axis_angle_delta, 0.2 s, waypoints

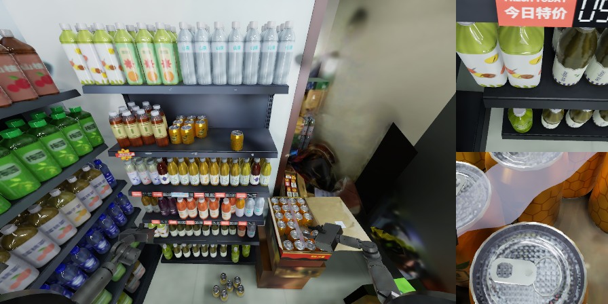R 585 -489 -502, 58 55 -60, 68 -74 -2, 63. L 628 541 -545, 73 1 -68, 1 -100 0, 96. Base. Camera 55 0 450, 83 1 -56, 0 -100 -1

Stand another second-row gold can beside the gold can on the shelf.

right position: -0.7 -0.2 -0.8; gripper: 6.2
left position: 0.1 -0.1 0.0
base: 0.0 0.0 0.0
